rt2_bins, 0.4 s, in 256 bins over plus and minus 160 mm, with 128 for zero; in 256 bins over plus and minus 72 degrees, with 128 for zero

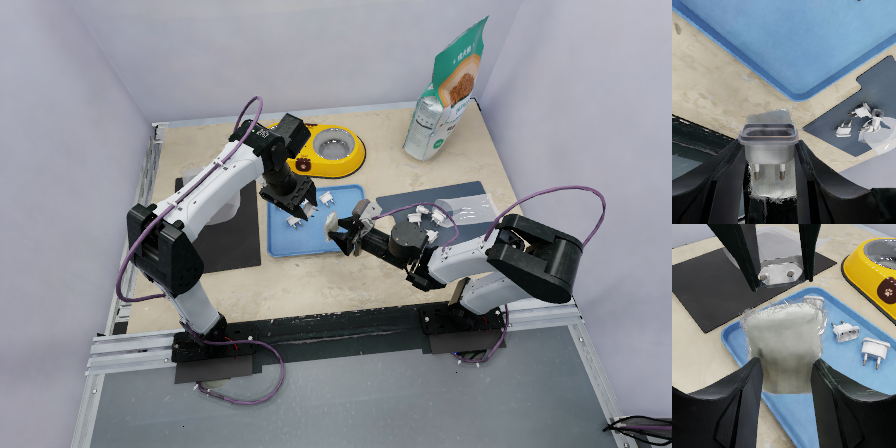R 214 -10 146, 59 80 -1, 80 -59 1, 34. L 254 51 181, 11 -15 -98, 77 -62 18, 33. Camera -190 12 889, 49 -3 -87, -10 -99 -2

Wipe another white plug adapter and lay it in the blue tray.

0 128 128 128 128 128 128 255 128 144 102 138 111 109 255
